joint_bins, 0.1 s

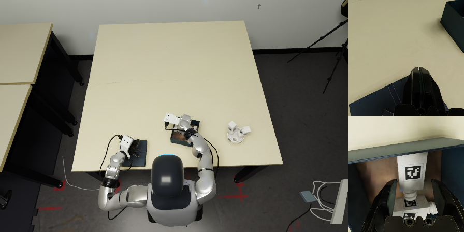R joints -91 -17 63 54 7 51 61, 387 -64 51, 20 7 -98, 92 -36 17, 45. L joints -3 58 16 -27 -49 40 -23, 298 176 104, 74 -51 -43, -56 -83 1, 0. Camera -108 -12 1171, 46 -1 -89, -4 -100 -1

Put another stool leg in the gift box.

128 128 128 127 128 128 128 142 128 128 128 128 128 128 128 0
